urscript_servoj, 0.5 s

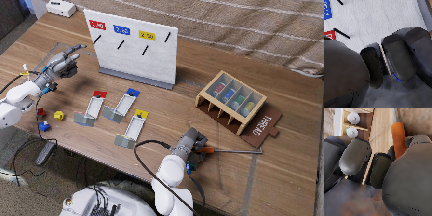R joints -64 -51 -24 -113 -106 -1 38, 506 -347 10, 29 -64 -71, -95 -31 -11, 19, tips -12 -153 232, -9 -175 232, 4 -138 136, 28 -137 128, 37 -151 114. L joints 46 30 22 -73 -40 -16 -4, 664 208 173, 40 -90 16, 84 29 -47, 95, tips -67 117 222, -70 226 219, -24 140 125, -1 144 121, 16 150 113. Camera 84 -330 901, 52 18 -84, 33 -94 0
servoj([-1.1230, -0.8907, -0.4116, -1.9641, -1.8528, -0.0091, 0.6688]) # right
rq_move(204) # right
set_thumb([-0.012, -0.153, 0.232]) # right
set_index([-0.009, -0.175, 0.232]) # right
set_middle([0.004, -0.138, 0.136]) # right
set_ring([0.028, -0.137, 0.128]) # right
set_little([0.037, -0.151, 0.114]) # right
servoj([0.8011, 0.5277, 0.3881, -1.2815, -0.7002, -0.2758, -0.0757]) # left
rq_move(0) # left
set_thumb([-0.067, 0.117, 0.222]) # left
set_index([-0.070, 0.226, 0.219]) # left
set_middle([-0.024, 0.140, 0.125]) # left
set_ring([-0.001, 0.144, 0.121]) # left
set_little([0.016, 0.150, 0.113]) # left

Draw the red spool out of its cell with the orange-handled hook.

servoj([-1.1231, -1.1312, -0.2873, -2.2280, -1.6483, 0.2477, 0.6747]) # right
rq_move(255) # right
